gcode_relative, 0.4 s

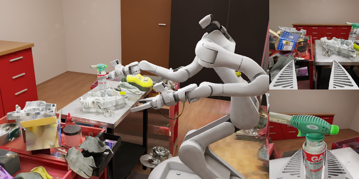R 809 -203 124, 90 -21 -38, -23 -97 0, 71. L 338 261 147, 93 0 -37, 0 -100 1, 119. Camera -211 1664 797, 35 -87 -34, -93 -37 0

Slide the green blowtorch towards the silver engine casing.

T1 G91 G1 X0.5 Y-0.3 Z6.9 A-0.1 B-0.1 C14.6 S30.6
